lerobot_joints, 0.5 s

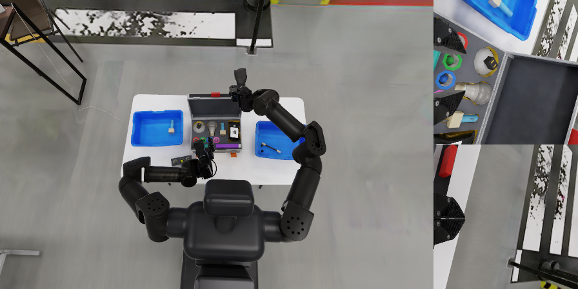R joints -88 -27 78 -76 -110 39 -44, 684 -32 320, 70 19 -69, 27 -96 0, 0. L joints -54 45 -98 -124 80 -25 86, 436 115 155, 80 12 -59, 27 -95 18, 51. Camera 26 19 1330, 31 2 -95, 5 -100 0
{"right_j1.pos": -88.0, "right_j2.pos": -26.5, "right_j3.pos": 77.5, "right_j4.pos": -75.7, "right_j5.pos": -110.4, "right_j6.pos": 39.1, "right_j7.pos": -44.2, "right_grip.pos": 0, "left_j1.pos": -53.9, "left_j2.pos": 44.9, "left_j3.pos": -98.3, "left_j4.pos": -123.8, "left_j5.pos": 80.0, "left_j6.pos": -25.1, "left_j7.pos": 85.6, "left_grip.pos": 49}

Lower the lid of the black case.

{"right_j1.pos": -87.4, "right_j2.pos": -15.7, "right_j3.pos": 79.2, "right_j4.pos": -63.0, "right_j5.pos": -108.2, "right_j6.pos": 35.4, "right_j7.pos": -44.4, "right_grip.pos": 0, "left_j1.pos": -45.5, "left_j2.pos": 53.9, "left_j3.pos": -100.4, "left_j4.pos": -132.4, "left_j5.pos": 66.4, "left_j6.pos": -23.4, "left_j7.pos": 83.1, "left_grip.pos": 25}
